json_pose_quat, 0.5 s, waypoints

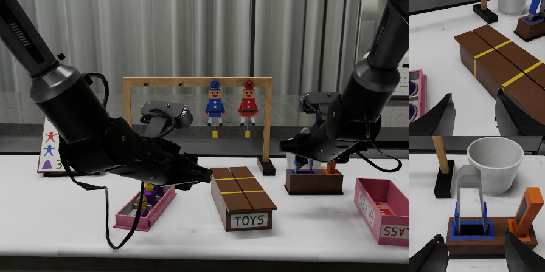R 462 -250 96, 85 5 -52, 6 -100 0, 50. L 328 -10 102, 80 -38 -45, -43 -90 -1, 34. Camera -271 -71 323, 97 5 -25, 5 -100 0
{"right": {"position": [0.462, -0.250, 0.096], "rotation": [0.014, -0.871, -0.027, -0.491], "gripper": 0.050}, "left": {"position": [0.328, -0.010, 0.102], "rotation": [0.111, 0.831, -0.193, 0.510], "gripper": 0.034}}

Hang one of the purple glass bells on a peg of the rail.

{"left": {"position": [0.383, 0.086, 0.091], "rotation": [0.126, 0.856, -0.229, 0.446]}}
